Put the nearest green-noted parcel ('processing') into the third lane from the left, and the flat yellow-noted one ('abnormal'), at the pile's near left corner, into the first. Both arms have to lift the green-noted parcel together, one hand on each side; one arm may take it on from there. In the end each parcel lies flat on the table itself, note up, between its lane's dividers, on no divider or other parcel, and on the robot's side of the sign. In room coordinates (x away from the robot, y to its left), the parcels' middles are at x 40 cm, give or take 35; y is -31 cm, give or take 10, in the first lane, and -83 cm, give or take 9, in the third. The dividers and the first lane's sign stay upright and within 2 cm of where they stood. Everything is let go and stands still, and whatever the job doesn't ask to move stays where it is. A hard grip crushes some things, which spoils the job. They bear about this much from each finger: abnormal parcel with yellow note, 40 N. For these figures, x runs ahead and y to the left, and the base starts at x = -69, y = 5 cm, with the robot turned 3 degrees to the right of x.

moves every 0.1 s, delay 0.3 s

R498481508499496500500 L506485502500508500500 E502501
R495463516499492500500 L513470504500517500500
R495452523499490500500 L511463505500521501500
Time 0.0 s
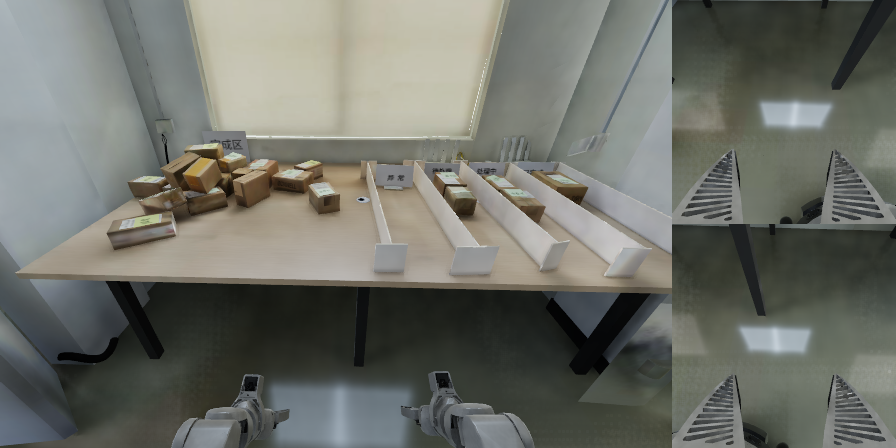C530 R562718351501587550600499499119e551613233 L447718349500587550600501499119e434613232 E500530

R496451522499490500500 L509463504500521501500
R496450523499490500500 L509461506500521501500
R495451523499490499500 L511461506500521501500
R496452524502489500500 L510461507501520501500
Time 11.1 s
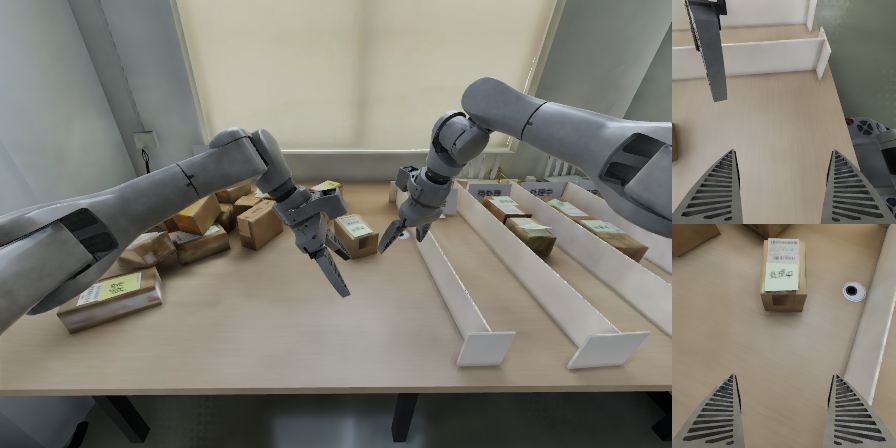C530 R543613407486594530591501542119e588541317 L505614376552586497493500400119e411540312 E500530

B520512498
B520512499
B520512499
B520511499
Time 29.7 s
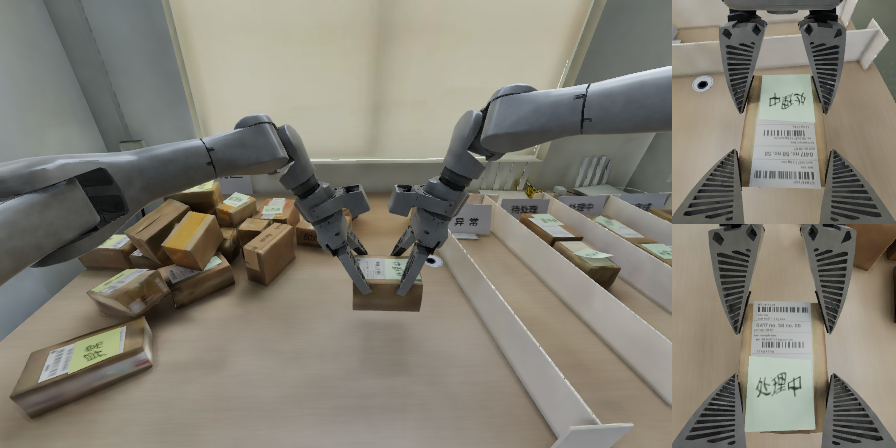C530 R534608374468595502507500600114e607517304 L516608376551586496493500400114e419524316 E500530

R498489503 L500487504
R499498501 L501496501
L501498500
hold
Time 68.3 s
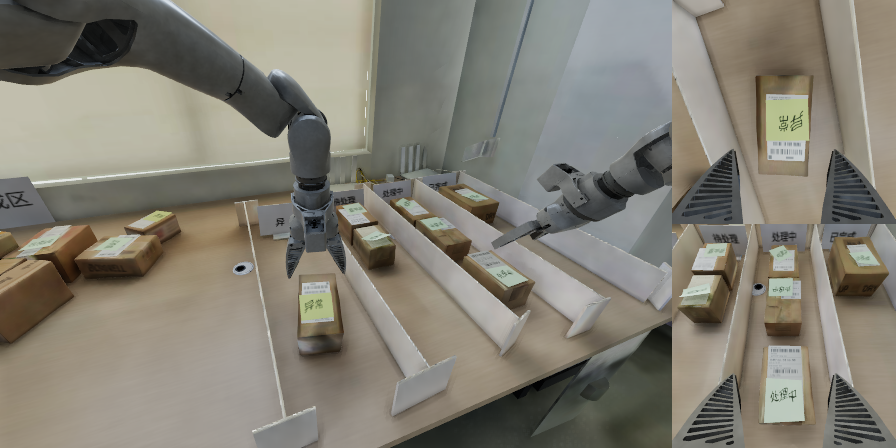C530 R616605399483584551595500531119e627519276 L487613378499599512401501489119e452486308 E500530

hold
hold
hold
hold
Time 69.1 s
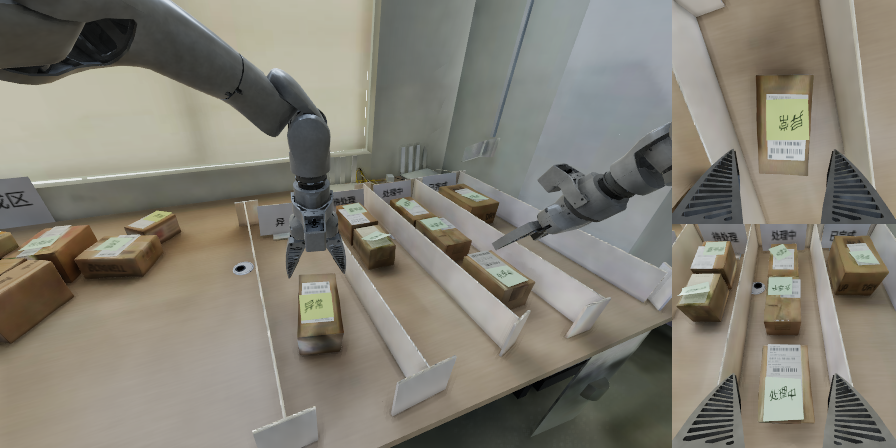C530 R616606399484585551595500531119e627519276 L487613378499599512401501489119e452486308 E500530

hold
hold
hold
hold
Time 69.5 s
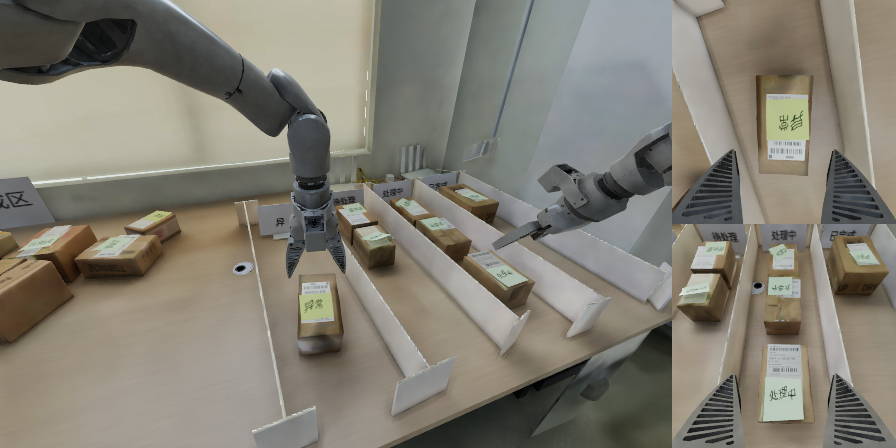C530 R616606399484585551595500531119e627519276 L487613378499599512401501489119e452486308 E500530

done
